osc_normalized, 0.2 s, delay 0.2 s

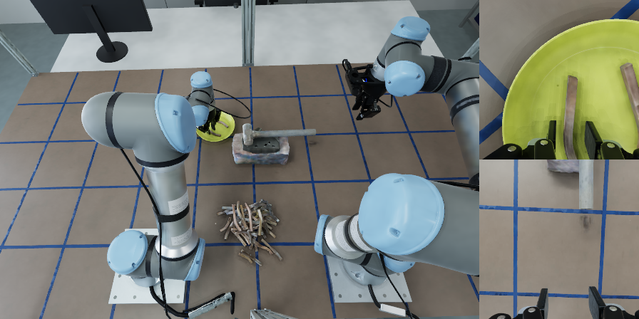R 438 -351 286, 1 3 -100, 100 6 1, 42. L 571 193 23, 0 0 -100, 73 -69 0, 30. Camera -130 40 975, 49 2 -87, -1 -100 -3

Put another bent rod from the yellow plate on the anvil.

[0.000, 0.000, 0.000, 0.000, 0.000, 0.000, 0.04, -0.001, 0.000, -0.003, 0.000, -0.001, 0.003, 0.99]
